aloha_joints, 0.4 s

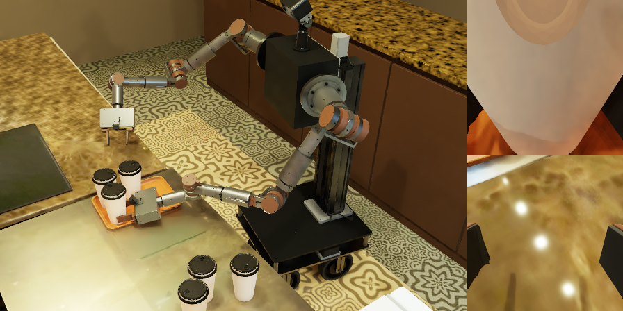R joints -42 68 88 -52 60 85 -69, 807 -233 94, 23 66 -71, 95 -32 1, 72. L joints -120 -89 125 -65 -127 -32 105, 884 160 36, 96 -21 -19, -21 -98 0, 71. Torso joints 465. Base. Camera 1060 1735 1338, -31 -77 -56, -93 37 0
[-2.087, -1.549, 2.177, -1.140, -2.219, -0.557, 1.832, 0.99, -0.731, 1.183, 1.535, -0.908, 1.047, 1.484, -1.199, 1.00, 0.465, 0.000, 0.000, 0.000]

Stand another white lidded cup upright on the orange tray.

[-2.052, -1.506, 2.209, -1.262, -2.298, -0.622, 1.896, 1.00, -0.732, 1.183, 1.536, -0.908, 1.047, 1.484, -1.199, 1.00, 0.465, 0.000, 0.000, 0.000]
